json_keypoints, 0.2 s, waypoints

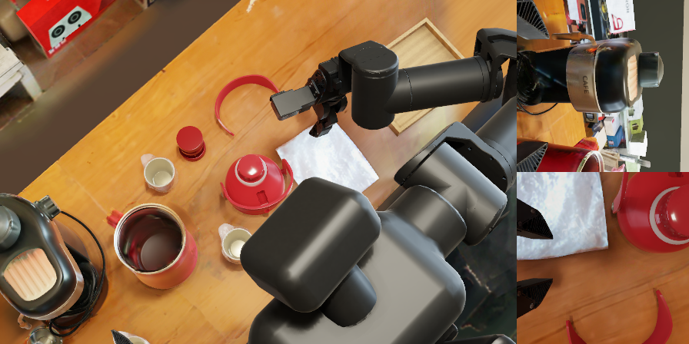R 322 -298 66, 12 11 -99, 94 -32 7, 49. L 271 324 187, 93 -28 -24, -29 -96 -1, 108. Camera 22 133 1335, 21 -20 -96, -69 -73 0
{"right": {"points": [308.3, -311.7, 184.8, 289.9, -287.1, 63.9, 354.6, -309.4, 68.9]}, "left": {"points": [160.1, 358.3, 215.9, 252.7, 263.3, 186.1, 290.2, 385.7, 187.1]}}

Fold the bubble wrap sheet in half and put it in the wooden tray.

{"right": {"points": [315.1, -302.4, 175.0, 294.3, -290.1, 54.3, 348.4, -302.7, 56.5]}}
